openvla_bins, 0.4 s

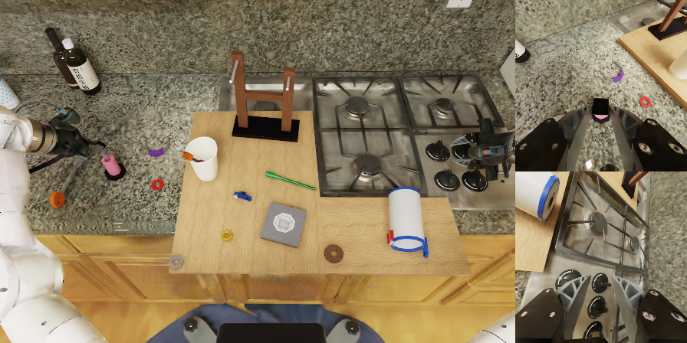R 506 -48 926, -37 3 93, -14 -99 -3, 35. L -432 -66 978, 34 6 94, 84 43 -33, 24. Camera 877, -3 -57 -82

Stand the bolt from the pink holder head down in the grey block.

90 137 110 120 94 141 102 143 120 102 136 139 137 41
